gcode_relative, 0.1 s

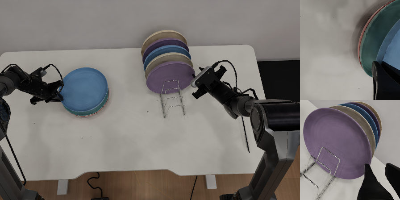R 456 -224 176, 80 36 -48, 56 -73 39, 29. L 417 319 85, 8 -36 -93, 35 -86 37, 3. Camera -9 -33 994, 41 -1 -91, -4 -100 -1

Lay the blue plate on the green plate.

T1 G91 G1 X0.9 Y-0.4 Z1.0 A-0.1 B-0.3 C0.2 S30.0
T2 G91 G1 X0.0 Y0.0 Z0.0 A0.0 B0.0 C0.0 S0.0
